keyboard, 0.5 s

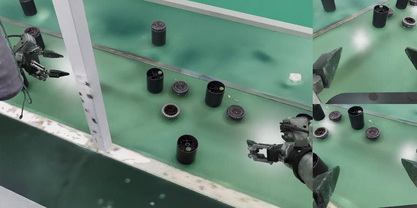R 268 615 412, -10 65 75, 99 -1 15, 88. L -285 626 697, 82 46 34, 39 -2 -92, 88. Camera 790, 0 76 65, 100 0 0

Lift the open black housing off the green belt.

R> a54 f22 w9 k1 q3 L> d48 f24 s19 i1 e8 l3
